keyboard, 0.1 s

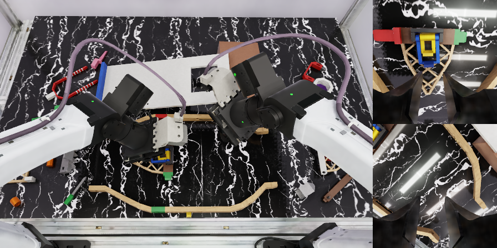R 112 598 281, -36 87 32, 68 1 73, 35. L -87 656 248, 48 87 1, 4 -1 -100, 29. Camera 724, 1 89 45, 100 -1 0

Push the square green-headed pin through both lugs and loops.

R> a18 f9 w8 k4 e4 l1 L> a19 f3 s13 q6 j1
